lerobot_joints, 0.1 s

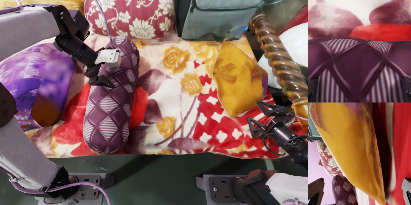R joints -55 92 15 25 -64 42, 258 -385 162, 89 29 -35, -34 -9 -94, 89. L joints -4 115 95 -69 34 91, 377 158 235, -4 -55 -83, -100 8 -1, 90. Camera 55 -3 648, 45 1 -90, 1 -100 -1
{"right_j1.pos": -55.1, "right_j2.pos": 91.7, "right_j3.pos": 15.0, "right_j4.pos": 24.6, "right_j5.pos": -63.6, "right_j6.pos": 42.3, "right_grip.pos": 99, "left_j1.pos": -4.5, "left_j2.pos": 115.0, "left_j3.pos": 94.5, "left_j4.pos": -69.1, "left_j5.pos": 33.7, "left_j6.pos": 90.5, "left_grip.pos": 100}

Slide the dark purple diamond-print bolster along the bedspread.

{"right_j1.pos": -55.2, "right_j2.pos": 91.7, "right_j3.pos": 15.8, "right_j4.pos": 23.0, "right_j5.pos": -61.7, "right_j6.pos": 41.4, "right_grip.pos": 100, "left_j1.pos": -4.5, "left_j2.pos": 115.4, "left_j3.pos": 94.6, "left_j4.pos": -70.2, "left_j5.pos": 33.9, "left_j6.pos": 90.6, "left_grip.pos": 100}
